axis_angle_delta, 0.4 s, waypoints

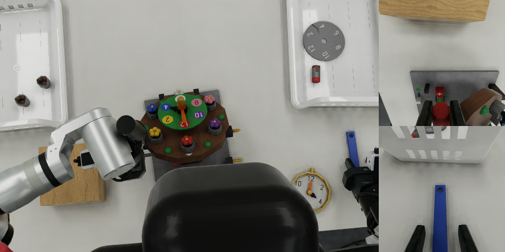R 220 -442 26, 76 1 -65, 1 -100 0, 42. L 264 128 152, 0 -10 -100, 100 8 -1, 20. Camera 134 10 1181, 18 -1 -98, -7 -100 0

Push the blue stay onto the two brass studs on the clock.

right position: 0.3 0.2 -1.2; rotation: 0.79 -0.61 -0.10 0.1; gripper: 0.0
left position: 0.0 0.0 0.0; rotation: -0.23 -0.81 -0.55 0.1; gripper: 0.0
